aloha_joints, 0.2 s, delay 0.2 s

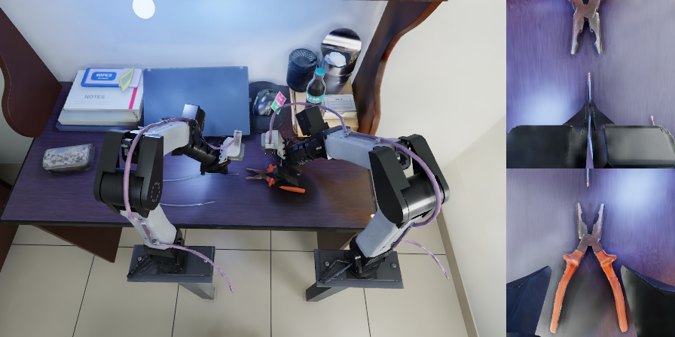R joints 24 96 50 -20 -43 -56, 264 -27 48, -1 75 -67, 100 0 -1, 86. L joints -8 96 51 -39 42 82, 267 125 34, -1 -68 -73, -100 2 -1, 1. Camera -162 29 858, 47 1 -88, 3 -100 0
[-0.134, 1.672, 0.883, -0.676, 0.740, 1.423, 0.01, 0.424, 1.676, 0.876, -0.350, -0.756, -0.979, 0.99]

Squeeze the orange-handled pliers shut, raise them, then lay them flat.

[-0.159, 1.733, 0.934, -0.690, 0.746, 1.423, 0.00, 0.428, 1.676, 0.872, -0.339, -0.731, -0.966, 1.00]
